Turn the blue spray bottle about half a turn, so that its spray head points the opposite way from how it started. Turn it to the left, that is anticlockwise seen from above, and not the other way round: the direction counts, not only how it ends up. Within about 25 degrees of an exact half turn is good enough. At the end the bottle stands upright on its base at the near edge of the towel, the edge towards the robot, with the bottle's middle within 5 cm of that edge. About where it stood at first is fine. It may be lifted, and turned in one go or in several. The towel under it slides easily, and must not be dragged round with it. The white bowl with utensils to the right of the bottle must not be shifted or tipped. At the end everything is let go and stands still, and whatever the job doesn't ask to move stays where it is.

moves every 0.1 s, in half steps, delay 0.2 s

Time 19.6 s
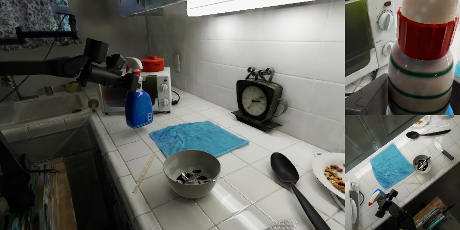C523 R461546442562540567574499433037

R483522517500478500490
R484524518497480500490
R488516514499486499490
R494516506500494500490
R499524501
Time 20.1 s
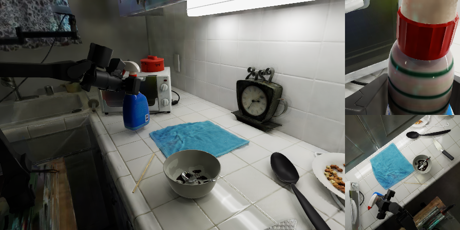C523 R458550446550541577584498446037

R500522500
R499518501
R499510501
R499506501500498500535
R500506500499500501535
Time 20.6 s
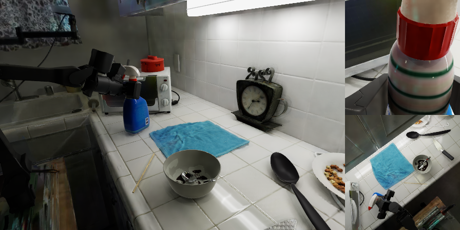C523 R457554447549540578585498448037

R497504500499500501533
R499508501500500503512
R500510500
R499510501
R500504500
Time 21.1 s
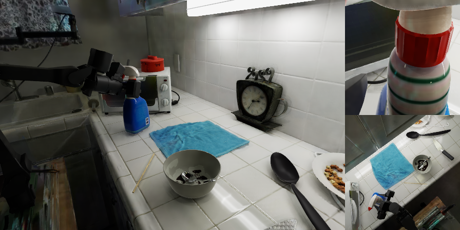C523 R457553447549539578585497448071

R500504500
R501500499506510494500
R501500499511522489500
R503500497516530485500
R503496497517530486500
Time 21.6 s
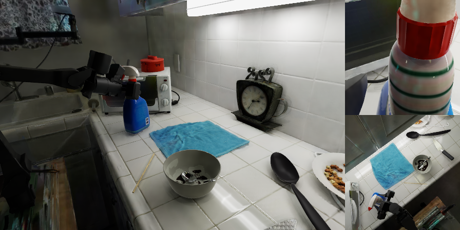C523 R457554447552537577583497445071

R501496496517528486500
R501494496517528486500
R501500496516530485500
R501498496516530485500
R501498496517528486500
